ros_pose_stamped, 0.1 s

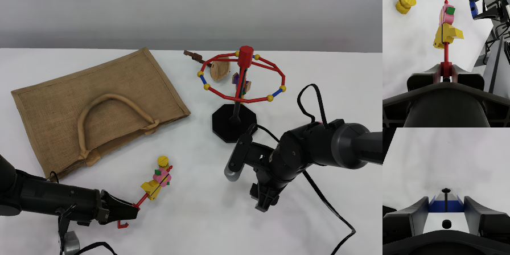R 270 -125 65, 12 13 -98, -92 39 -6, 49. L 204 148 68, 4 -84 -53, -49 -48 73, 17. Camera 4 1 698, 54 4 -84, 3 -100 -2
right_pose: {position: {x: 0.2695, y: -0.1255, z: 0.0651}, orientation: {x: -0.553, y: 0.828, z: 0.020, w: 0.087}}
right_gripper: {position: 0.0494}
left_pose: {position: {x: 0.2038, y: 0.1476, z: 0.0680}, orientation: {x: 0.849, y: -0.214, z: 0.138, w: 0.462}}
left_gripper: {position: 0.0175}

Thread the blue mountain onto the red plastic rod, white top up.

right_pose: {position: {x: 0.2723, y: -0.1149, z: 0.0697}, orientation: {x: -0.467, y: 0.874, z: 0.025, w: 0.129}}
right_gripper: {position: 0.0080}
left_pose: {position: {x: 0.2038, y: 0.1477, z: 0.0681}, orientation: {x: 0.849, y: -0.215, z: 0.138, w: 0.462}}
left_gripper: {position: 0.0000}
